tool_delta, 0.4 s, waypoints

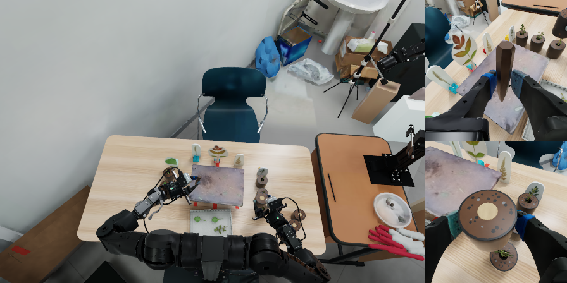R 247 1136 395, -37 38 85, 92 0 39, 57. L -42 1049 444, 78 36 51, 50 13 -86, 17. Camera 1309, 2 85 52, 100 -2 0

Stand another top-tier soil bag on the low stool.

R526423555521506491486 L503503504500499500483
